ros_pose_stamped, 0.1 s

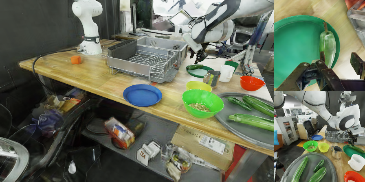R 833 -206 79, 36 -18 -91, 92 -6 38, 50. Camera 193 541 407, 75 -39 -54, -45 -89 2
pose: {position: {x: 0.8328, y: -0.2064, z: 0.0790}, orientation: {x: 0.725, y: 0.656, z: 0.076, w: 0.193}}
gripper: {position: 0.0503}

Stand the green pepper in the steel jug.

pose: {position: {x: 0.8350, y: -0.2070, z: 0.0792}, orientation: {x: 0.731, y: 0.652, z: 0.078, w: 0.185}}
gripper: {position: 0.0501}
